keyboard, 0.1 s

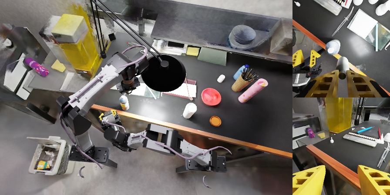R -217 841 333, -41 12 90, 91 -1 42, 47. L -91 673 399, -11 97 23, 91 0 42, 10. Camera 908, 0 89 46, 100 0 0

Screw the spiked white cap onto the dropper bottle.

R> a4 w7 x1 L> a23 f5 w13 q1 x5
